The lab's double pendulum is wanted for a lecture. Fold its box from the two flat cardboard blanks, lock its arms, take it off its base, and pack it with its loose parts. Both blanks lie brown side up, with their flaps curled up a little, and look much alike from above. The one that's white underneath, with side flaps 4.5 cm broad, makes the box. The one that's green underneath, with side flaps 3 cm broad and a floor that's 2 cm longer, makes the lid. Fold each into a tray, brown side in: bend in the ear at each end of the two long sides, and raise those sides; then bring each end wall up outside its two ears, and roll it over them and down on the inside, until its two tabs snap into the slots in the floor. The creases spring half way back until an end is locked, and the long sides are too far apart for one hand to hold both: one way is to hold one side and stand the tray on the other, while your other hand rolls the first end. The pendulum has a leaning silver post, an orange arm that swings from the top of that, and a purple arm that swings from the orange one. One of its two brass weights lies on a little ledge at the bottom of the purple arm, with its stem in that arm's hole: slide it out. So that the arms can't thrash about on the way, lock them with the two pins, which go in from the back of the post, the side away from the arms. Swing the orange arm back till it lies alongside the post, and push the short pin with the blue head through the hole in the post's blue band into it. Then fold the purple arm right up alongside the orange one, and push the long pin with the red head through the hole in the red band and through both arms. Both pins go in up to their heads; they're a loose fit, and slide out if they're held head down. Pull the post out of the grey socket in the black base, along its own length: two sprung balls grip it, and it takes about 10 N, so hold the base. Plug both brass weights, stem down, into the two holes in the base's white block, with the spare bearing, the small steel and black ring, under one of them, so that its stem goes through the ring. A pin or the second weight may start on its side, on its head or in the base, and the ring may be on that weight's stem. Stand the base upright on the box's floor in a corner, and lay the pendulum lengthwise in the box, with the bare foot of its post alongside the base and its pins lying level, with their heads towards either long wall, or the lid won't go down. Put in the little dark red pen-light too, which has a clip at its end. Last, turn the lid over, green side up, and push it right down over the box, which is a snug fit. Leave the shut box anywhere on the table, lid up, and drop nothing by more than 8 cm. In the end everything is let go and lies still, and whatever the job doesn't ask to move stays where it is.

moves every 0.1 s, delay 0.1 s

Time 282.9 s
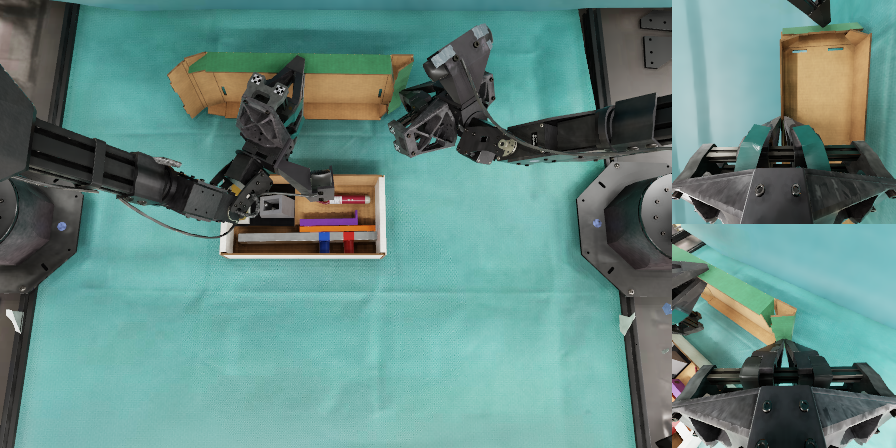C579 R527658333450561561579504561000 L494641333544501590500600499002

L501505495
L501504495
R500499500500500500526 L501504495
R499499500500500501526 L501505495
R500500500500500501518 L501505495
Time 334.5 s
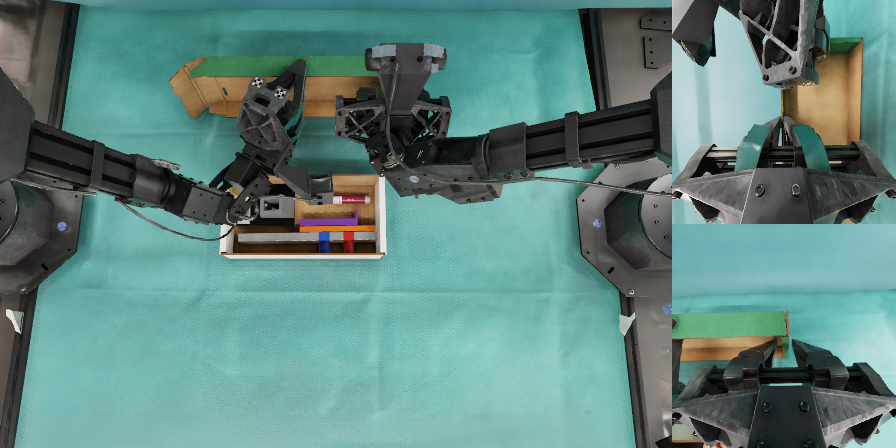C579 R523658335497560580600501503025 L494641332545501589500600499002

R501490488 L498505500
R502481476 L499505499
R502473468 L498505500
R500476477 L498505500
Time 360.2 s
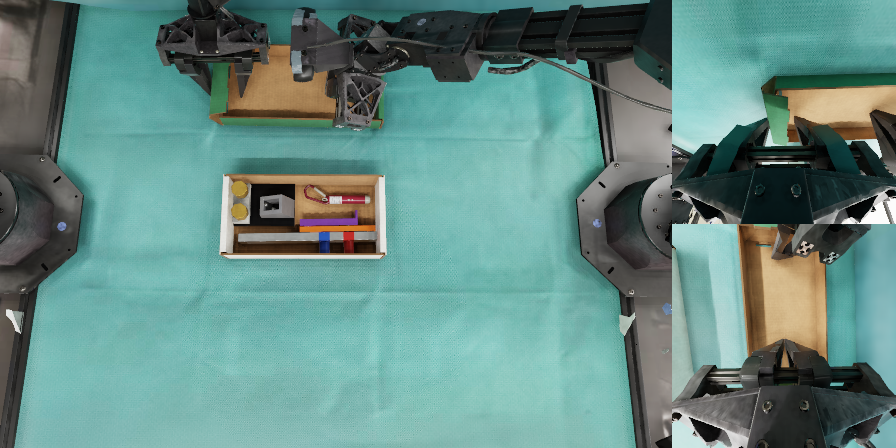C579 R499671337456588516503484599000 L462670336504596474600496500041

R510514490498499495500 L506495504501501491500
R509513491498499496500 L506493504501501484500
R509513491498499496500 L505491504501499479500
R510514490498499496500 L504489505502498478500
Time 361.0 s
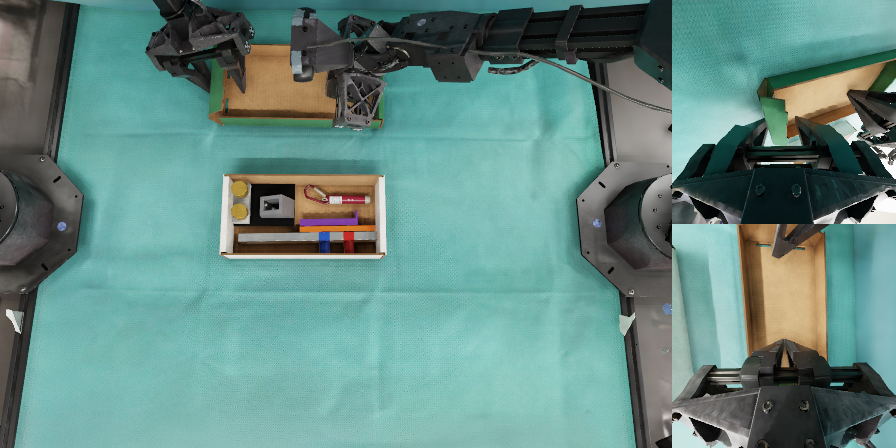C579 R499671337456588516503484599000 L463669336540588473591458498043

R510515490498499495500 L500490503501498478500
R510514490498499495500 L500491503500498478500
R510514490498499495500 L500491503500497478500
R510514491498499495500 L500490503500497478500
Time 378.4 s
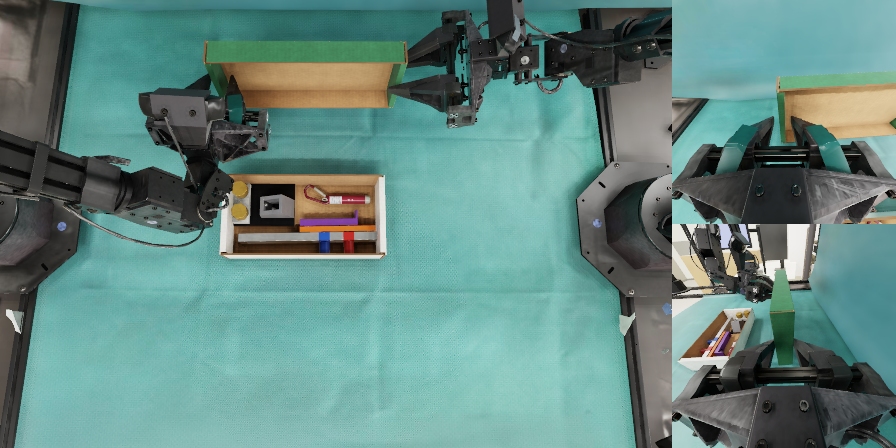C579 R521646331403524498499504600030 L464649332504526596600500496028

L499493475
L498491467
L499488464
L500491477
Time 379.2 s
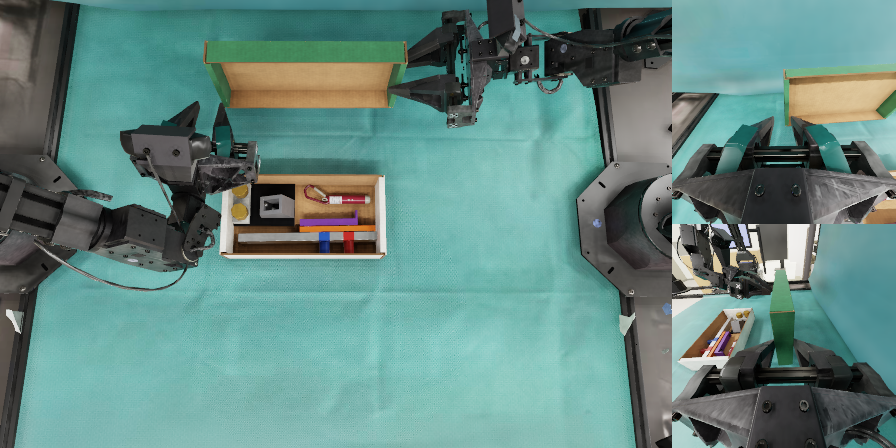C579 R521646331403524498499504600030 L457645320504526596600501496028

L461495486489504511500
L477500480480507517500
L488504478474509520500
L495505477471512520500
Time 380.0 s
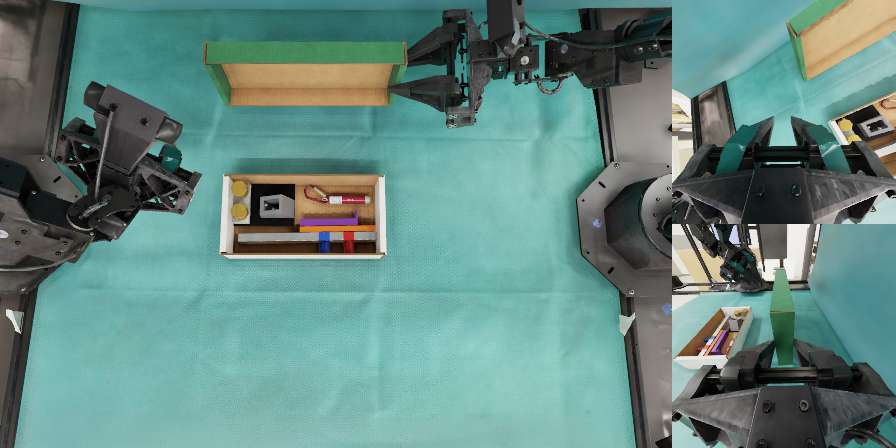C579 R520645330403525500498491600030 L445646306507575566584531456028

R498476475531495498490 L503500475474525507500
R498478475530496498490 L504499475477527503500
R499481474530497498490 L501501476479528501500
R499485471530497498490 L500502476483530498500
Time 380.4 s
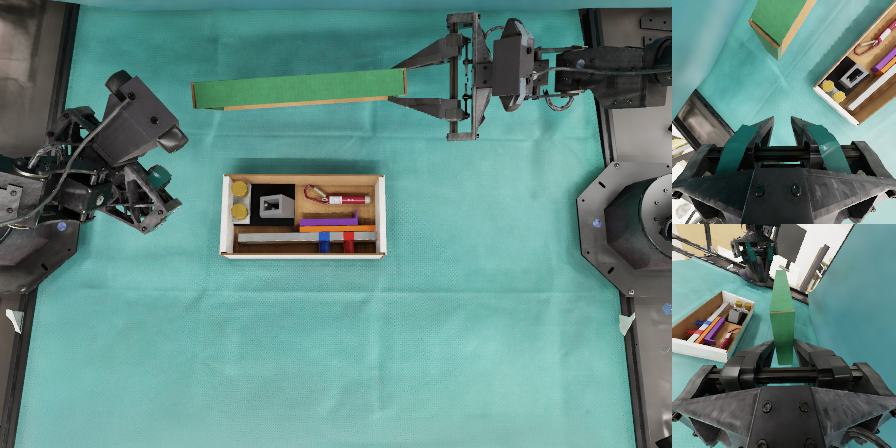C579 R519637321404526505491453588030 L445646297518591538560521423028

R499489468530497498490 L499502476485530496500
R499495465529497498490 L498503476488530494500
R499499463528497498490 L499502477490530491500
R499502462527497498490 L497505474492530491500
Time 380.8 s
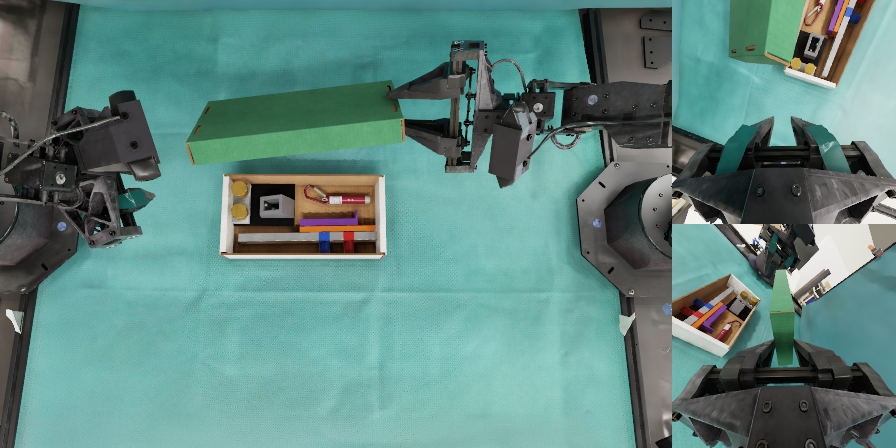C579 R518635309404525510486421560030 L444647289534593515524506403028

R499502462527497498490 L496508471494529492500
R499502462528497498490 L498506479496518494500
R499501462528497499490 L501503489497507497500
R501501476516499500490 L503500495
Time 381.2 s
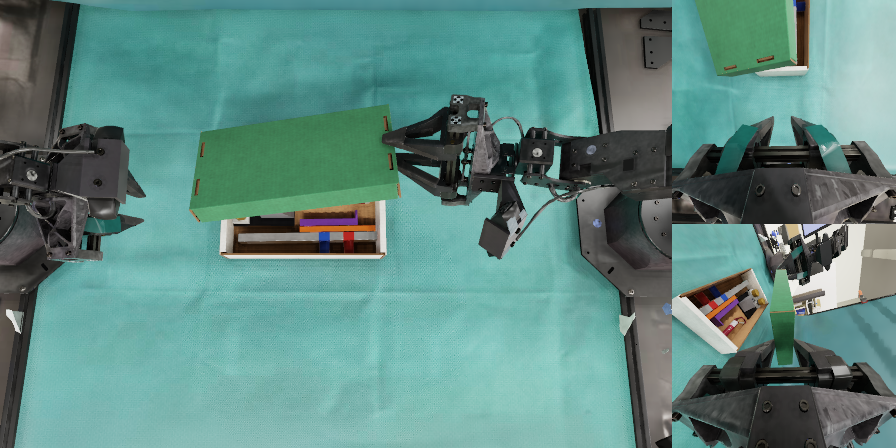C579 R517635295403522514482405524030 L442649283542591502500502400028

R502503490505500499490 L504499497
R502504501 L504500498
R502504502 L504500498
R502504501 L503500498
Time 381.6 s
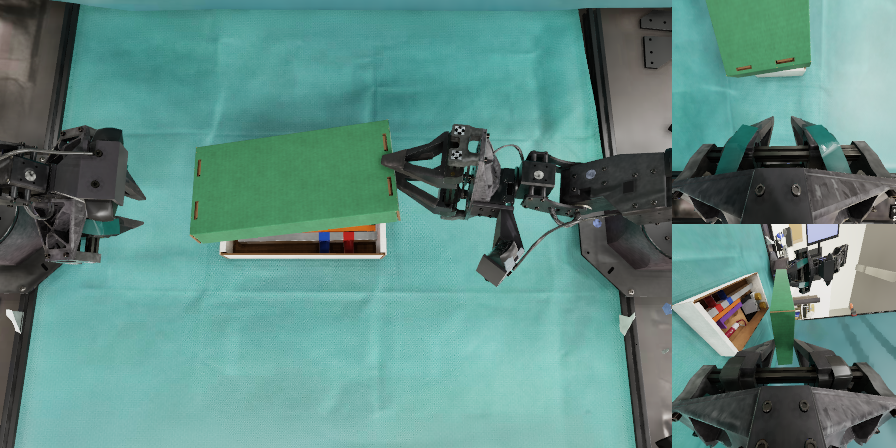C579 R517635292403521515482404520030 L442649282543591501500501400028

R502502502 L502500499
R502503501 L502499500
R501502501 L502499500
L502499500
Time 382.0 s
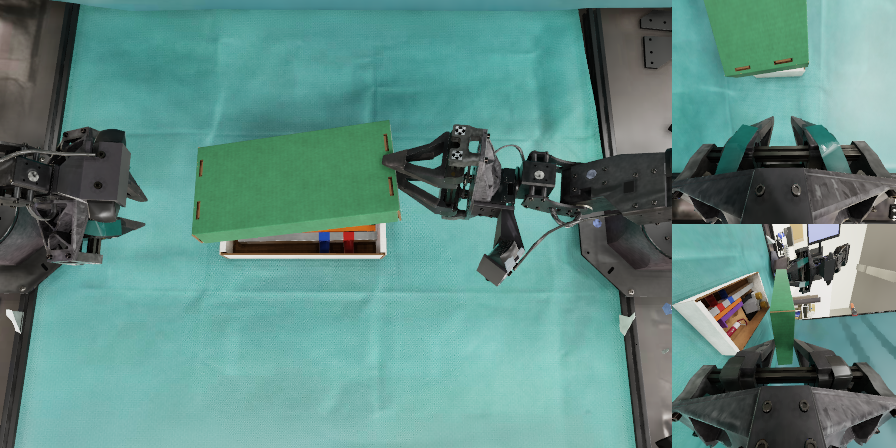C579 R517635292404522515481404519030 L443649282542591500499501400028

L502498500
hold
hold
L501498500
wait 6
R498511497500502500490
R496521495500503500490
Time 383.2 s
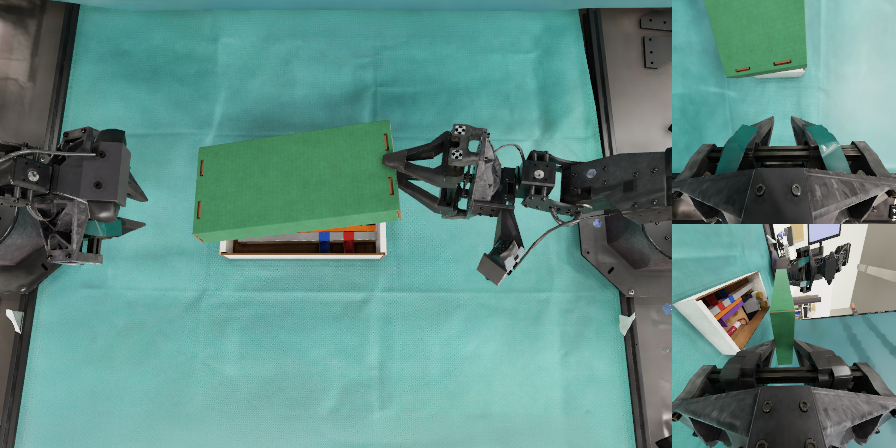C579 R517637293404522516481404521030 L443649282543590500499501400028

R496517493
R497515492
R497514494
R498510495
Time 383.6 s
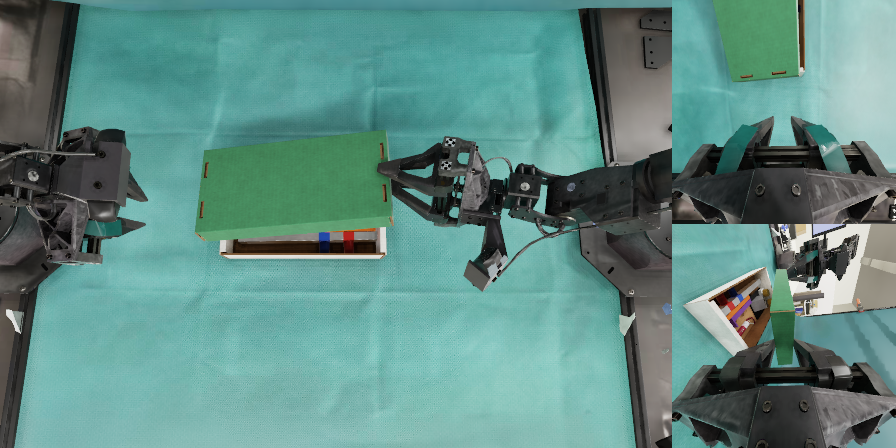C579 R516643292404523518481404521030 L443649282543591500499501400028

R499509495
R499508495
R500509494
R500506494
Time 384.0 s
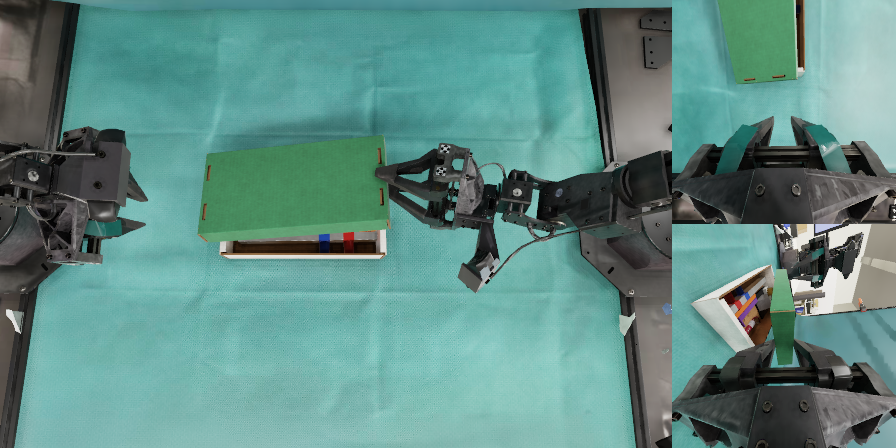C579 R516648292404523519481404521030 L443649282543591500499501400028

R500504494
R500500495
R501500492
R501499489
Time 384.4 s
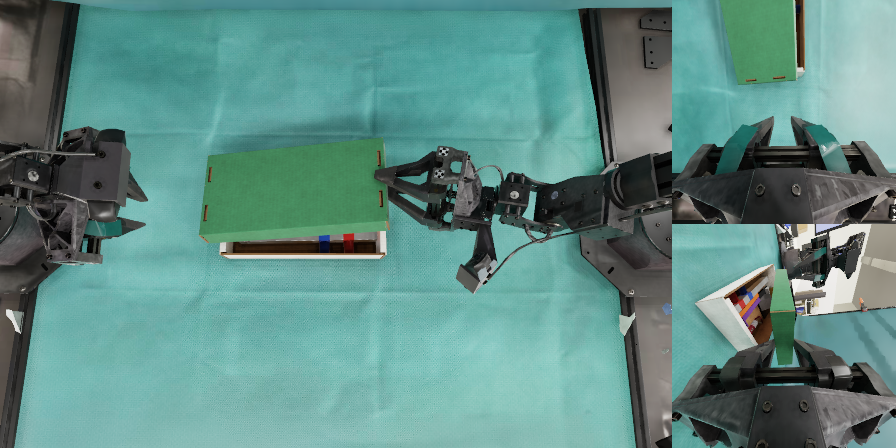C579 R516649292404523519481404521030 L443649282543591500499501400028

R501499486
R502500487
R502499491
R502499493
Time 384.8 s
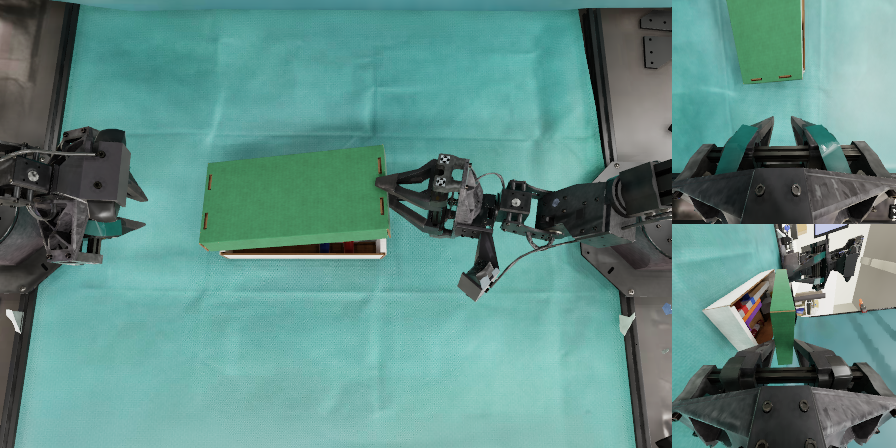C579 R517649289404522518482404521030 L443649282543591500499501400028

R501500496
R500498496
R500499496
R500498496
R501499496
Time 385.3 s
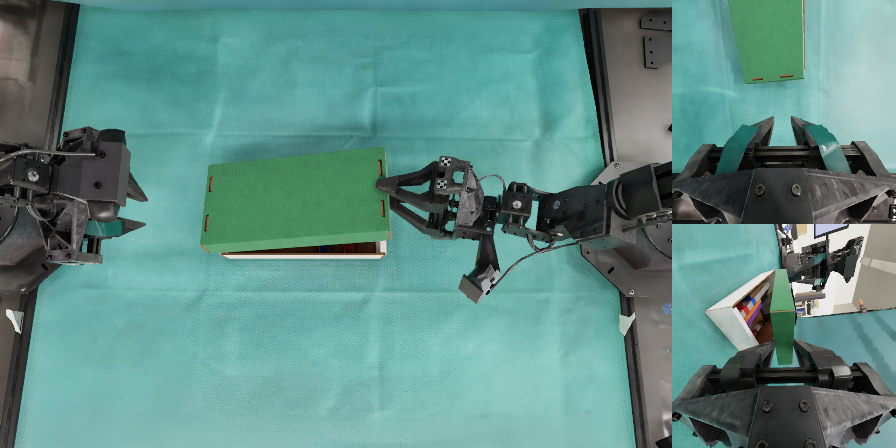C579 R517649289404522518481404521030 L443649282543590500499501400028

R500498498
hold
hold
R499498499
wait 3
R500500499502501501490
R500500497504501501490
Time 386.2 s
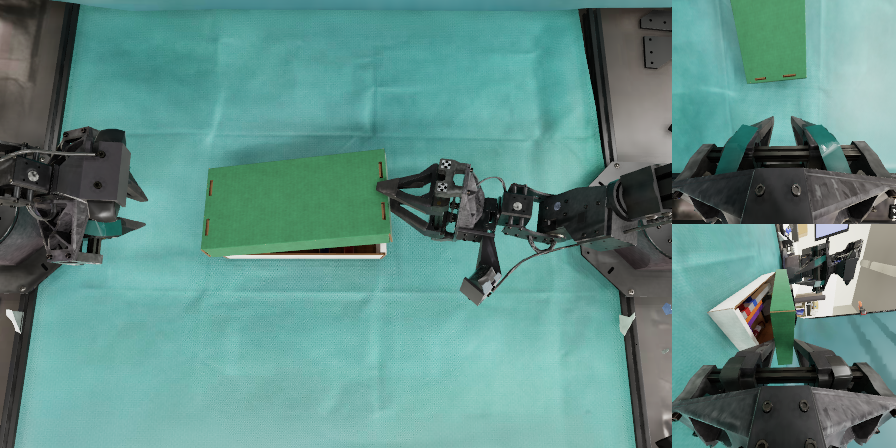C579 R517649288404522518482404519030 L443649282543590500499501400028

R500503496504501500490
R500507496504501499490
R500507497504501499490
R500506497505500499490
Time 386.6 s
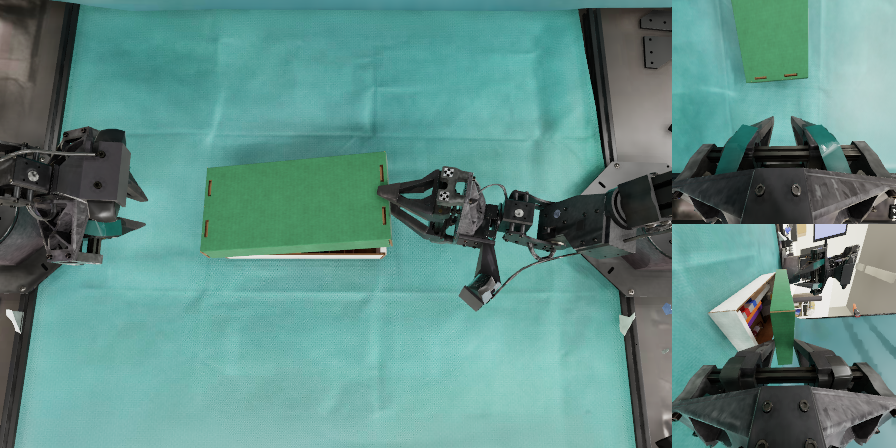C579 R517649286404520519483402514030 L443649282543590500499501400028

R499506497505500499490
R499506496504500499490
R499506496505500499490
R499505496505500500490
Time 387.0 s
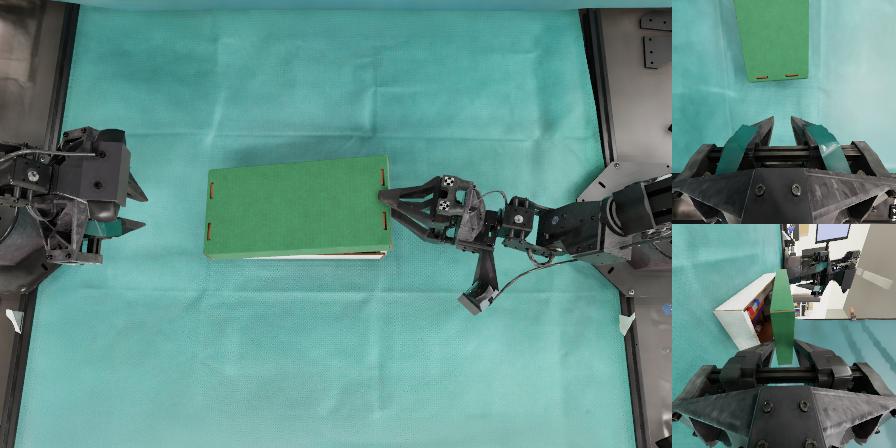C579 R518650286404519520482402508030 L443649282543590500499501400028

R498506496505500500490
R499506497505501500490
R498505496505501500490
R498505496505500500490
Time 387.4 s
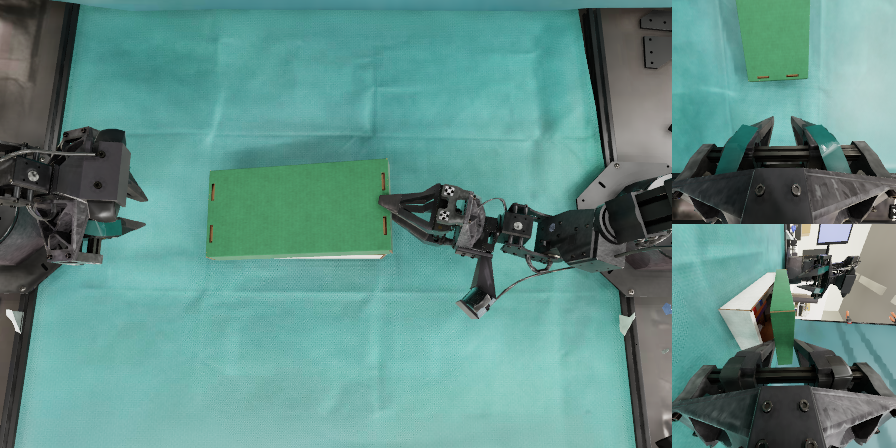C579 R518651284404517522482402501030 L443649282543591500499501400028

R500507497503500500490
R502507498
R502506497
R504507497500500500490
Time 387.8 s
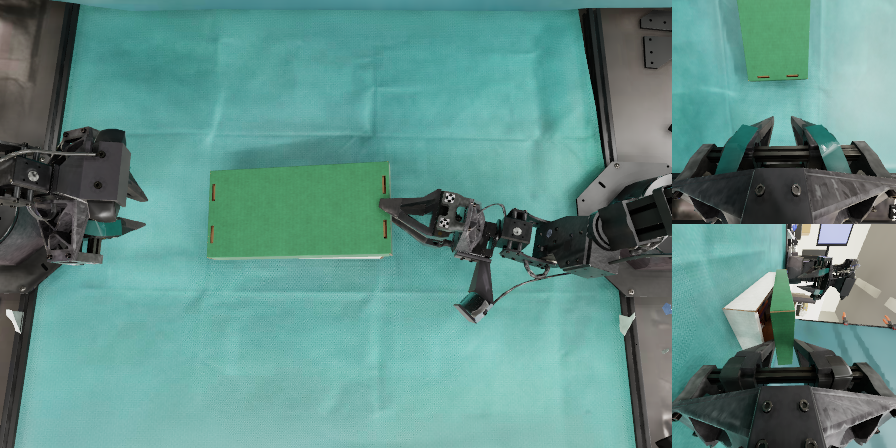C579 R518652284404516523483401498030 L443649282543591500499501400028

R506508498
R505508498
R504507499
R503506499
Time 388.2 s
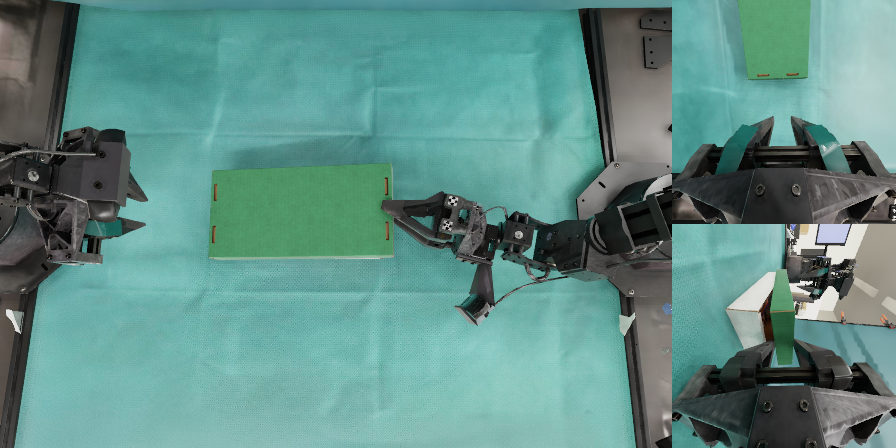C579 R519653284404514524485401497030 L443649282543591500499501400028

R502506499
R502506499
R502506499
R501504499
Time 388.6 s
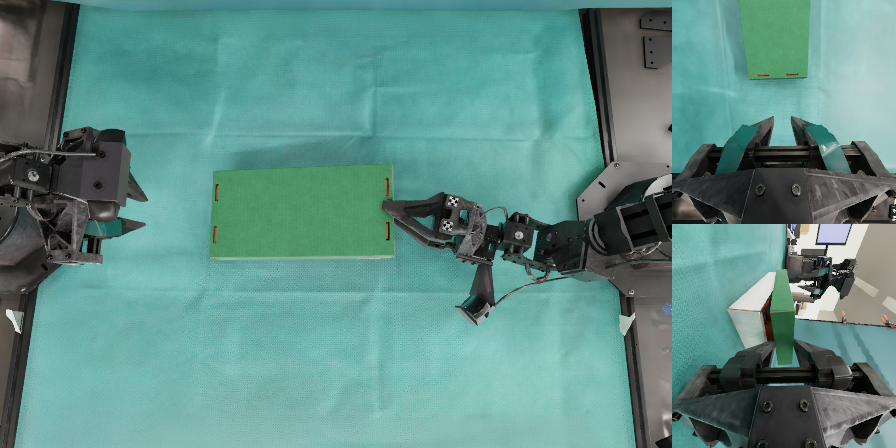C579 R519653284404515524484401498030 L443649282543591500499501400028

R501503499
R501503499
R501502500
hold
R501502500
R501502500
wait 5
R500500500500500501514
R500500500500500501507
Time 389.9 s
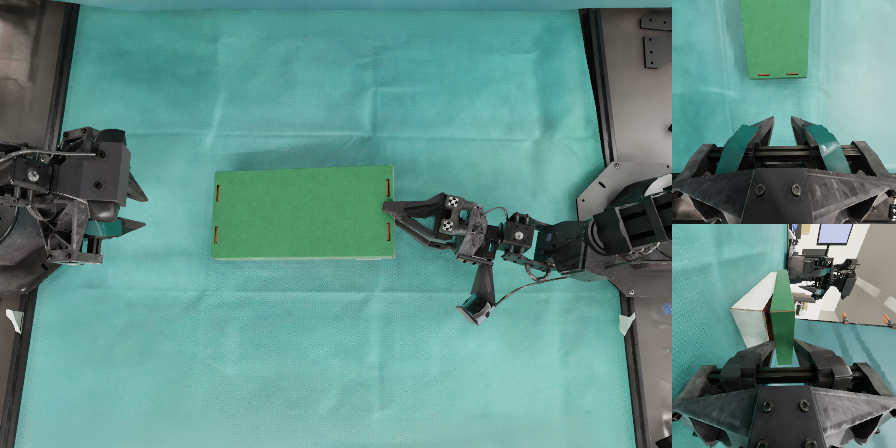C579 R519654283404515523484401498031 L443649282543591500499501400028

R500500500500500501506
R498496502
R498497502
R498498502
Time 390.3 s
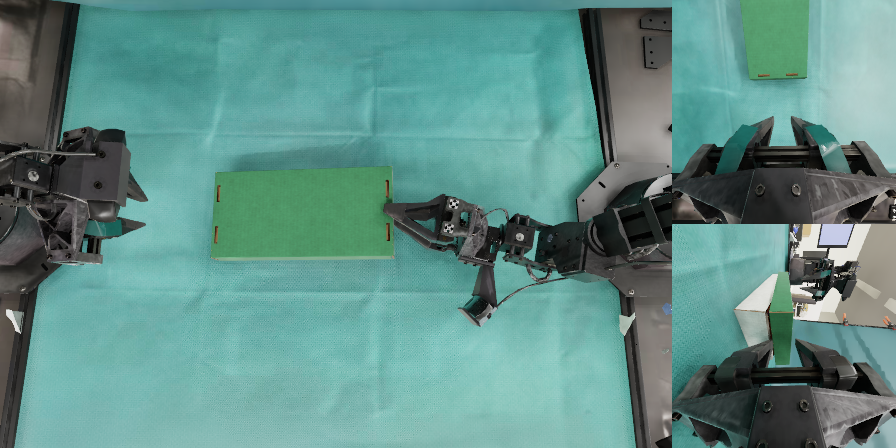C579 R520655283404516522483401498038 L443649282543591500499501400028

R499498502
R499498502
R504499502
R509499501
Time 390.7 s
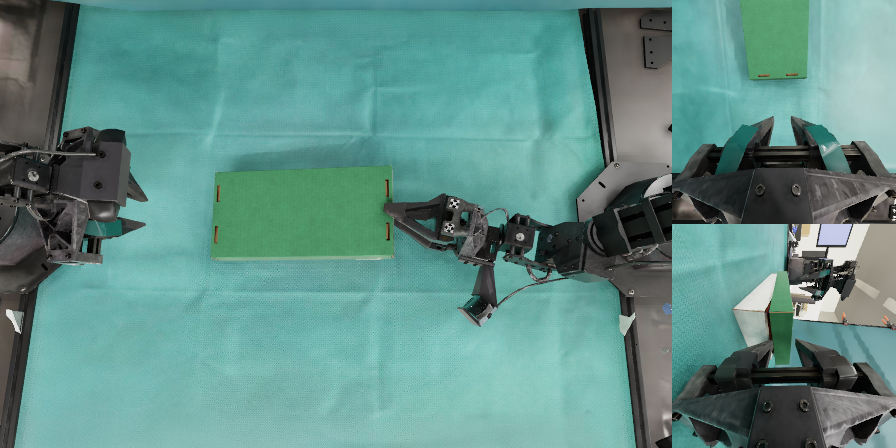C579 R520654283404515523485401498038 L443649282543591500499501400028

R515498500
R519496498
R523483498
R526470497
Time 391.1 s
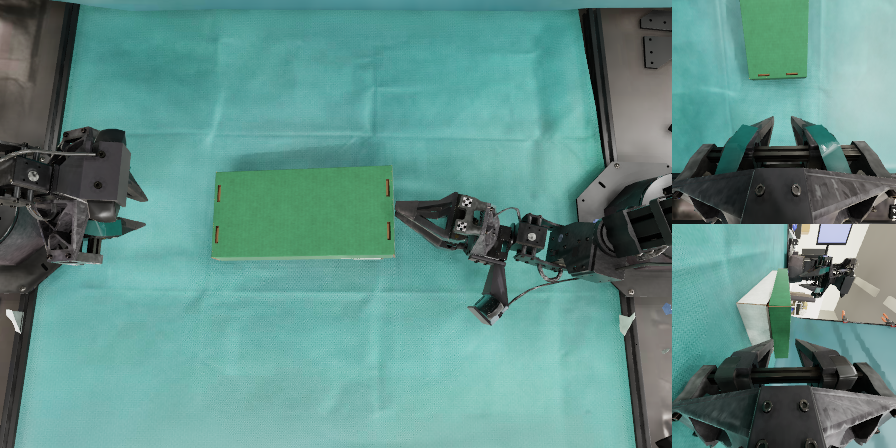C579 R525652283404515523484401498038 L443649282543591500499501400028

R518477498
R510491498
R504500500
R502501500
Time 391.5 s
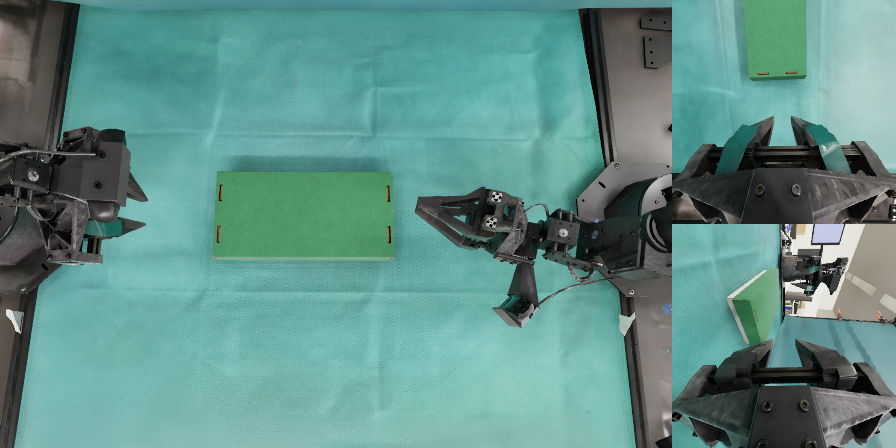C579 R529646283404514523485401499038 L443649282543591500499501400028

hold
hold
hold
hold
hold
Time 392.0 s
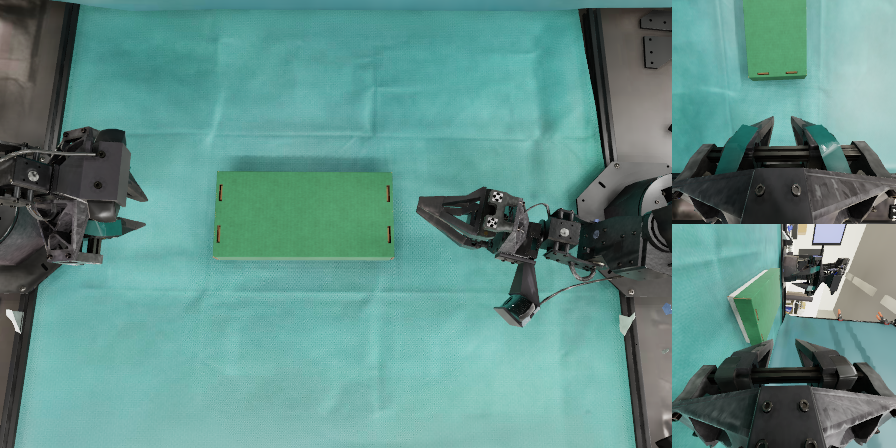C579 R530647283404515523485401498038 L443649282543591500499501400028

hold
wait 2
R505485499 L515501501500500500473
R511472499 L529502501500500500473
R513465499 L537502502500500500485
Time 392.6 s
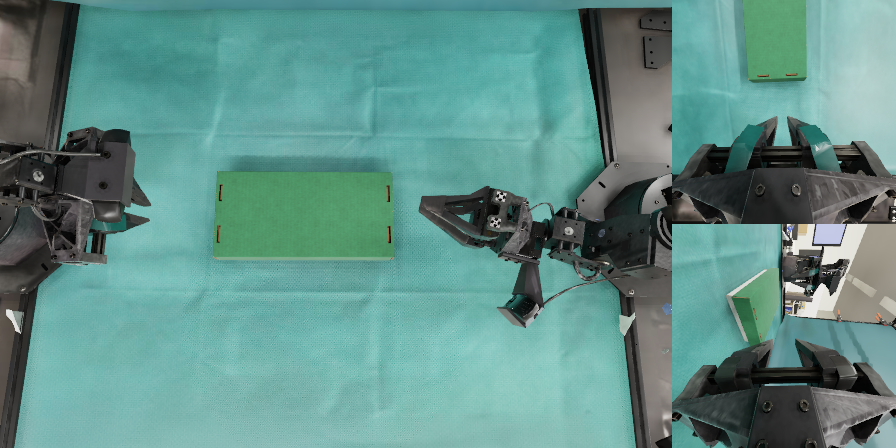C579 R531642283404514523485401497038 L447650282542591500499500400000

R509478500 L540502502
R504492500 L542502503
L539501502
R499502500 L539501503
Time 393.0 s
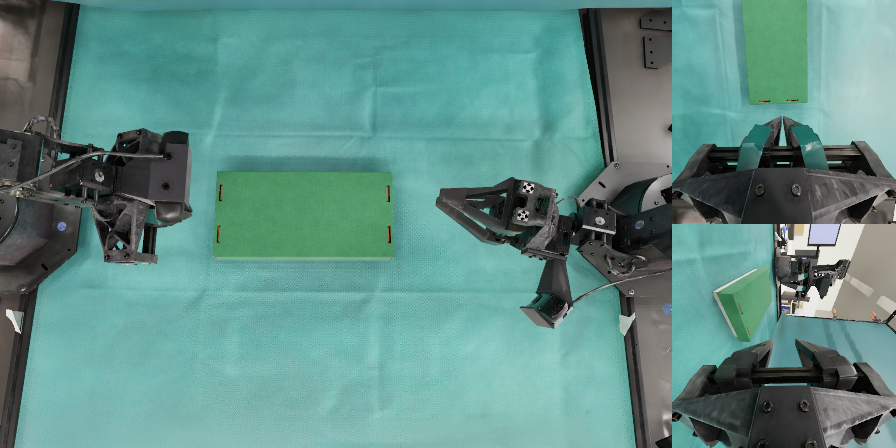C579 R534636283404514523485401498038 L461651283542591500499500400000

L541502502
L539501503
L539500503
L541500503
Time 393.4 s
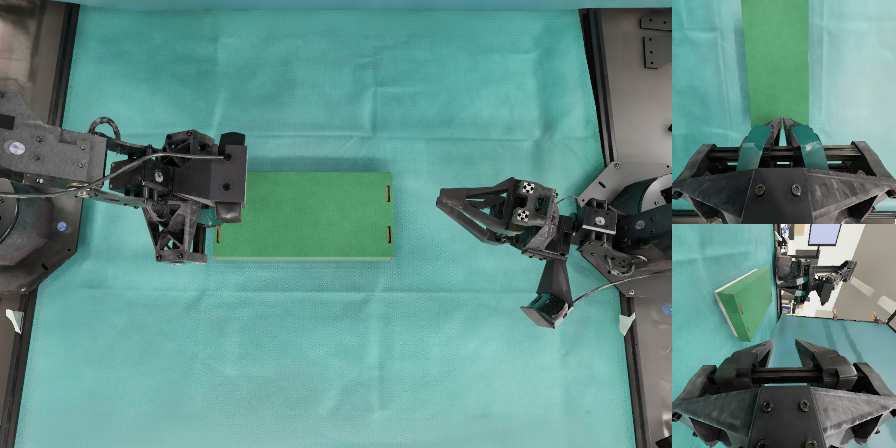C579 R534636283404515523485401498038 L474652283541591500499500400000

L539500503
L540500503
L540500503
L536501503
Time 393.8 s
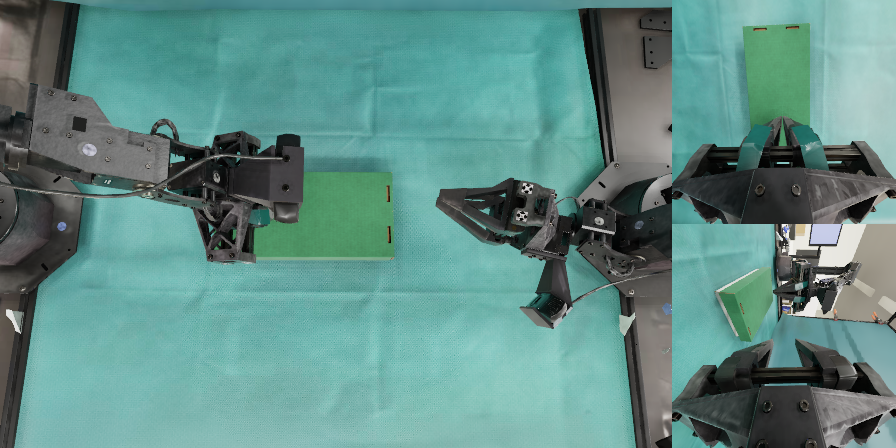C579 R534637283404515523484401498038 L488653284541591500499500400000

L524507503
L513512502
L507511502
L504508502
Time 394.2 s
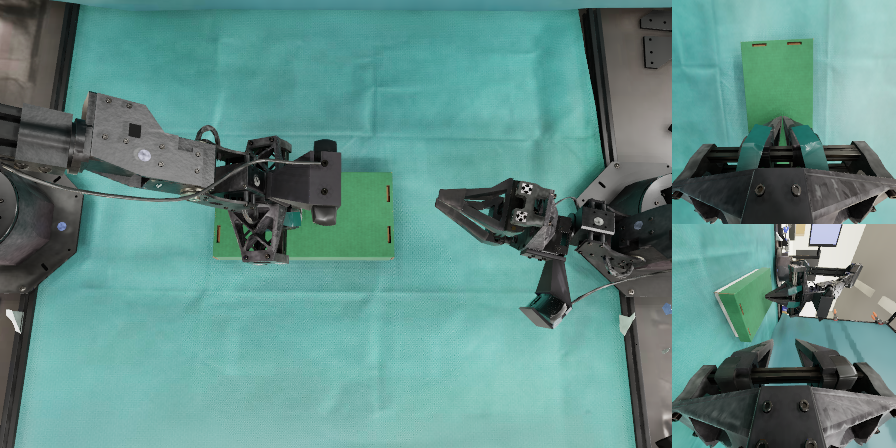C579 R534637283404515523484401498038 L494658284541591500499500400000

L501507502
L500506501
L498506502
L496508501
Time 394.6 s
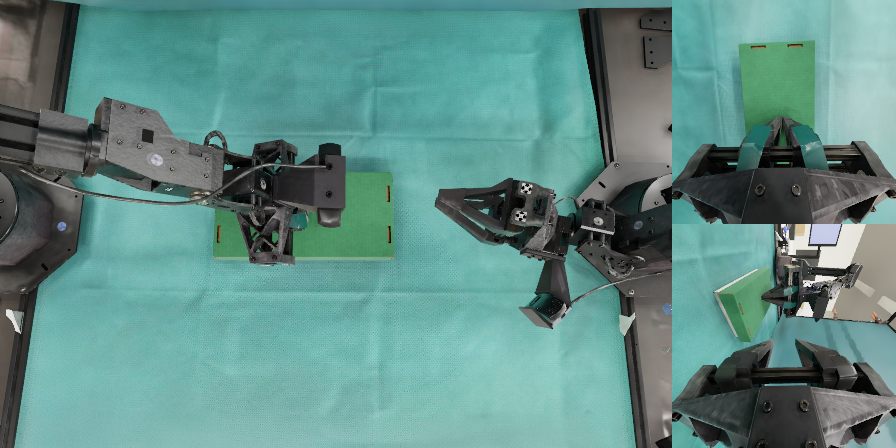C579 R534637283404515523484401498038 L496660284543590500499500400000

L494511501
L493513501
L491515502
L491513501
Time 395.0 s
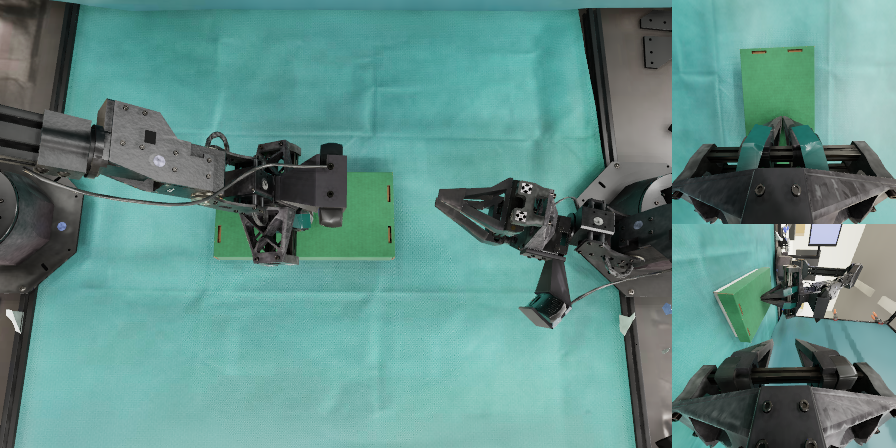C579 R534637283404515523484401498038 L498660284546589500499500400000

L490513502500500504500
L489513502500500504500
L488514502501500504500
L489513502501500504500
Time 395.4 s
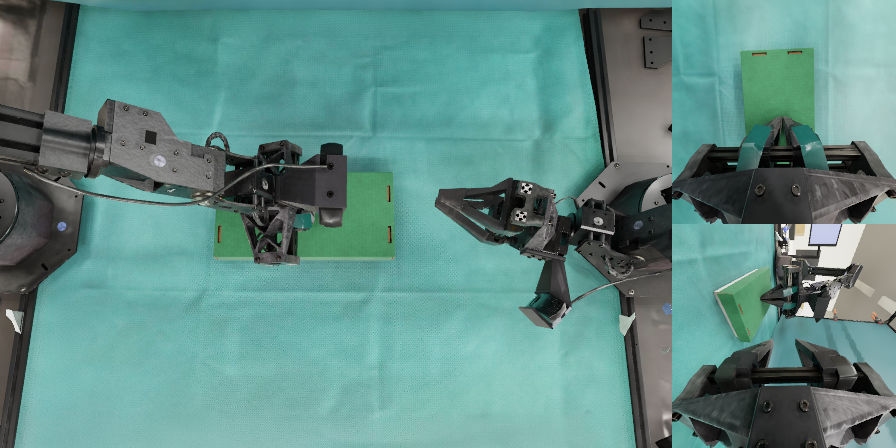C579 R534637283404515523484401498038 L498660284547588500499501400000

L489513502500500504500
L488513501500500505500
L488514501500500505500
L488513502500500505500
L482490501500500505530
L476468502500500505530
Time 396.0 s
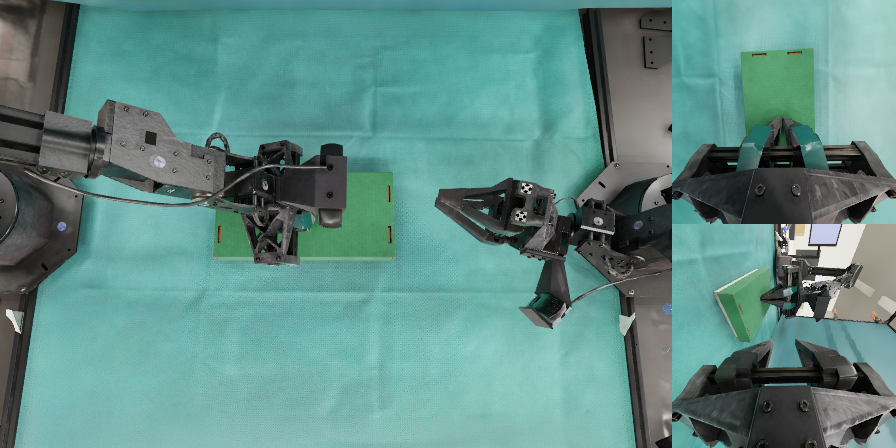C579 R534637283404515523484401498038 L497660284545589500499501400008

L466464502500500503522
L464464503500500499505
L460472502
L471482502
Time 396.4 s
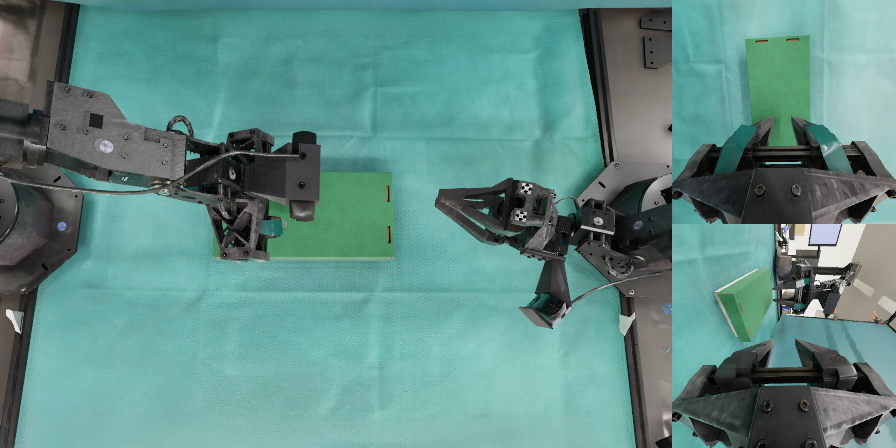C579 R534637283404515523484401498038 L485650284542591500499501400030

L470484502
L464486502
L460483502
L469488502
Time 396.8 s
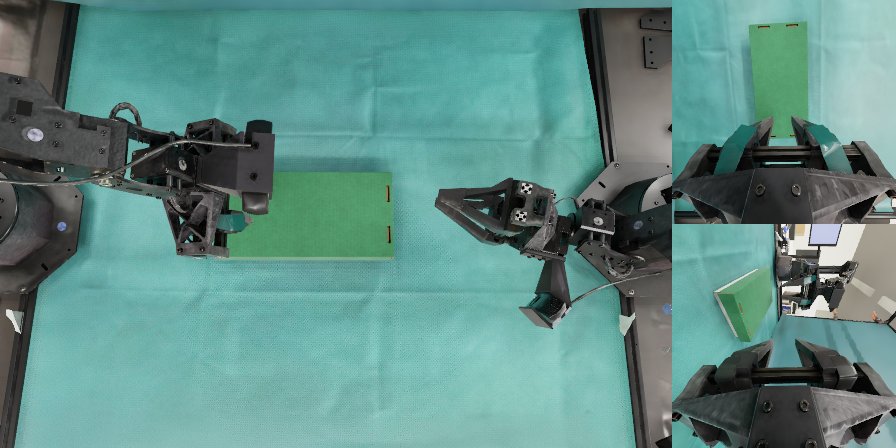C579 R534637283404515523484401498038 L475644284542591500499501400030

L472491501
L474493501
L476493501
L479495502
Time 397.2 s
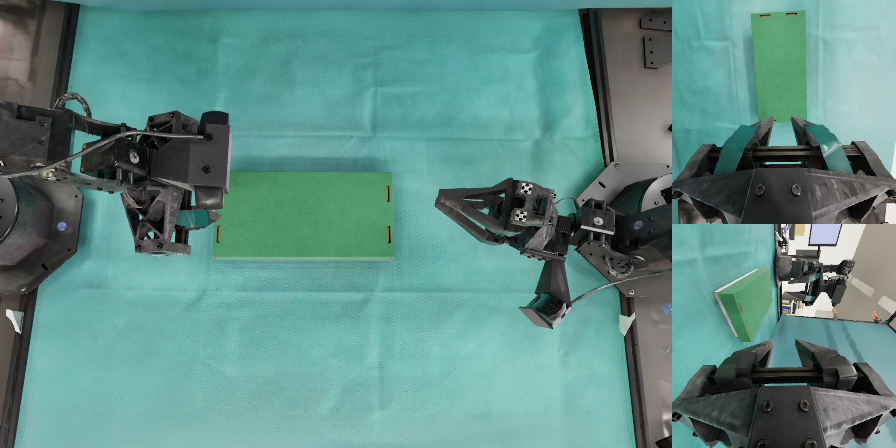C579 R534637283404515523484401498038 L468641284543590500499501400030

L483496502
L486497501
L487498501
L487499501
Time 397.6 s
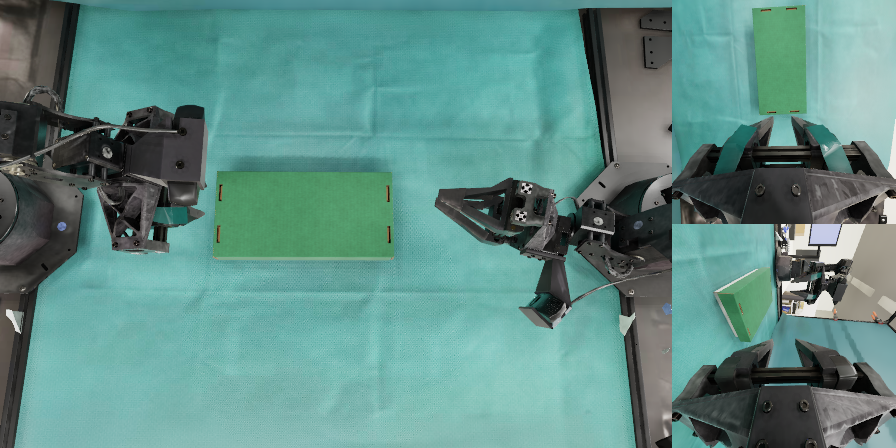C579 R534637283404515523484401498038 L464639284543590500499501400030

L487499501
L487499501
L490500501
L493502501
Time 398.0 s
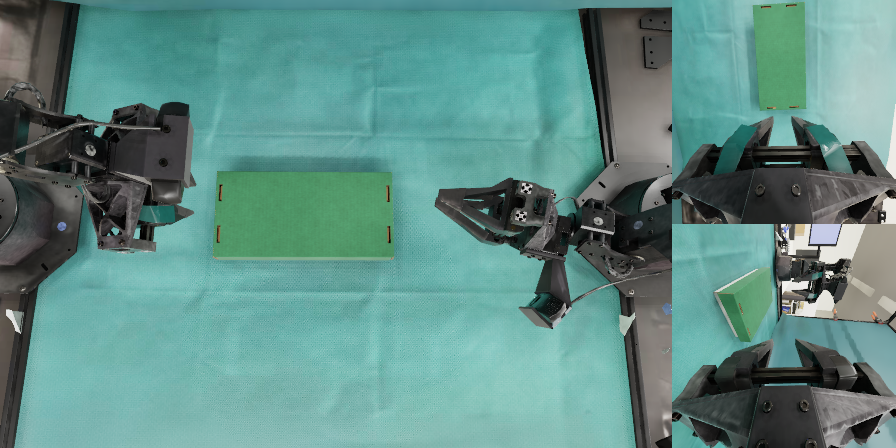C579 R534637283404515523484401498038 L461638284543590500499501400030

L495502501
L496502501
L496502501
L496502501
L497501500
L498501500
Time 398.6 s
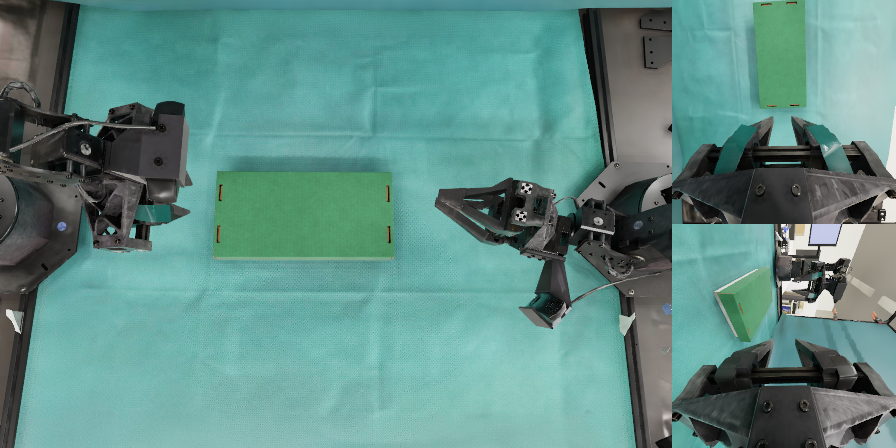C579 R534637283404515523484401498038 L460638285543590500499501400030

hold
hold
hold
hold
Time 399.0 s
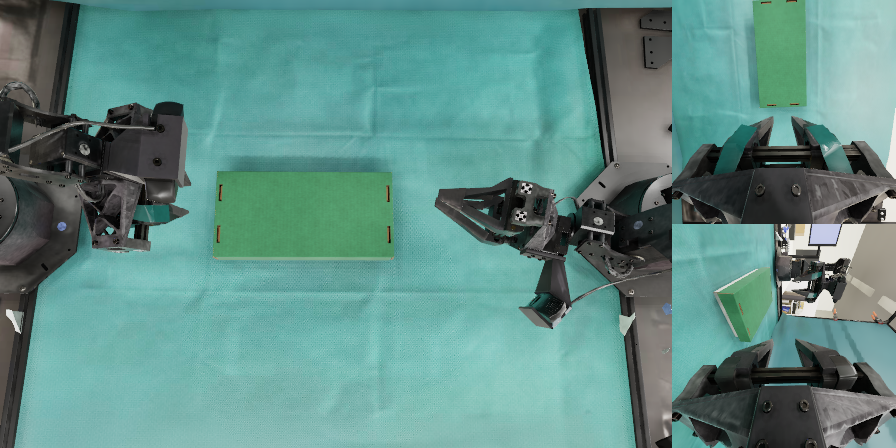C579 R534637283404515523484401498038 L460639284543590500499501400030

hold
hold
hold
hold
